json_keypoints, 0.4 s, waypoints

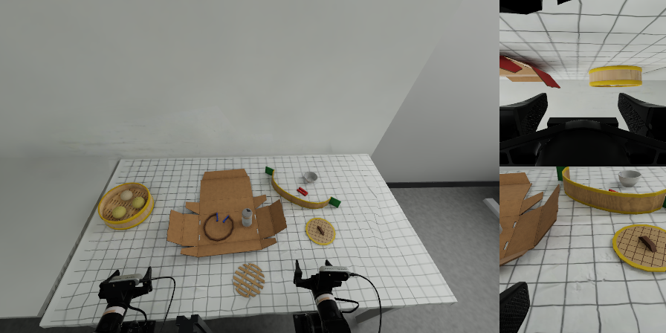R 172 -305 119, 92 -2 -40, -3 -100 -1, 100. L 170 312 108, 91 6 -41, -6 100 0, 100. Camera -94 -61 910, 68 -4 -73, -4 -100 2
{"right": {"points": [61.4, -302.8, 167.1, 173.2, -245.4, 120.4, 169.8, -365.1, 118.6]}, "left": {"points": [60.7, 304.7, 156.8, 166.4, 371.4, 108.0, 173.7, 251.8, 107.6]}}

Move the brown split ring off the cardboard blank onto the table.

{"right": {"points": [81.6, -289.3, 193.3, 174.0, -232.4, 124.5, 184.0, -323.6, 123.7]}, "left": {"points": [78.0, 293.1, 185.4, 176.3, 325.7, 111.7, 169.1, 242.3, 112.8]}}
